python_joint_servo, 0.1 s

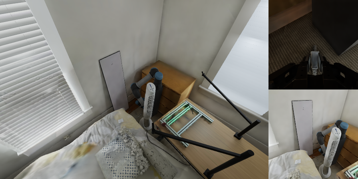R joints -22 -219 -74 -16 -264 -173, 55 -138 42, -54 33 -77, 52 86 0, 20. Camera 1125 927 2120, -41 -56 -72, -81 59 0
arm.servo_j([-0.386, -3.816, -1.299, -0.278, -4.613, -3.020])
arm.gripper.move(0.020)

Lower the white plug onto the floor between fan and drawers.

arm.servo_j([-0.387, -3.816, -1.293, -0.283, -4.613, -3.022])
arm.gripper.move(0.050)
